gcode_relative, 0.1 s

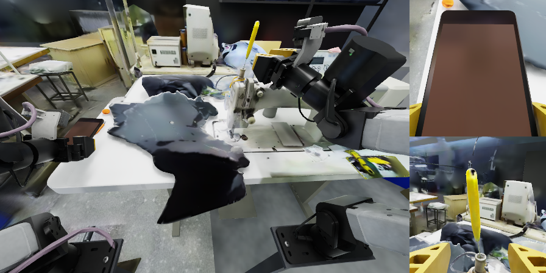R 326 -183 328, 86 45 23, 45 -89 6, 46. L 275 365 102, 82 -3 -57, -5 -100 -3, 81. Camera -74 2 428, 74 -7 -67, -7 -100 2

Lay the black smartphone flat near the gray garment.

T1 G91 G1 X0.0 Y0.0 Z0.0 A0.1 B0.1 C0.1 S45.2
T2 G91 G1 X2.1 Y1.6 Z-11.6 A-0.1 B0.0 C0.4 S60.2
